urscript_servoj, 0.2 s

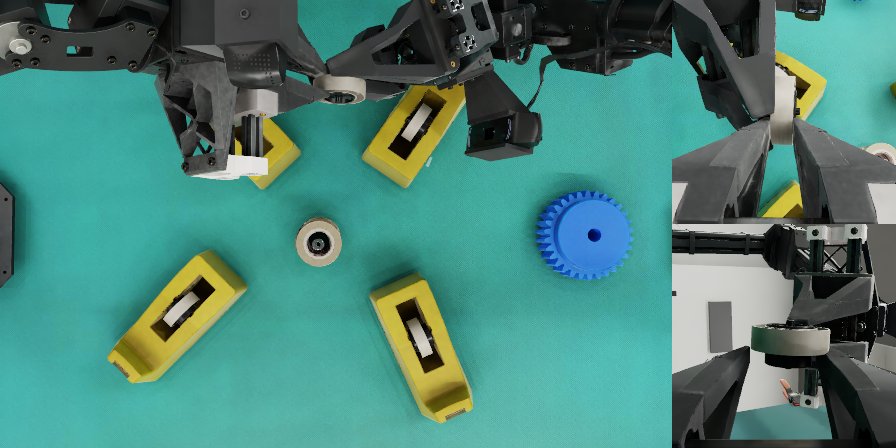R joints -35 28 25 -52 -92 -69, 129 14 230, -39 83 40, 0 -44 90, 37. L joints 21 -8 17 -23 41 32, 115 34 255, 0 -70 -72, -100 -2 2, 11. Camera -1 13 722, 2 0 -100, 1 -100 0
servoj([-0.6025, 0.4819, 0.4394, -0.9051, -1.6119, -1.2108]) # right
rq_move(111) # right
servoj([0.3694, -0.1443, 0.3015, -0.4027, 0.7100, 0.5499]) # left
rq_move(213) # left

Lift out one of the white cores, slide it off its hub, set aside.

servoj([-0.6089, 0.4571, 0.4463, -0.9062, -1.6312, -1.2227]) # right
rq_move(255) # left
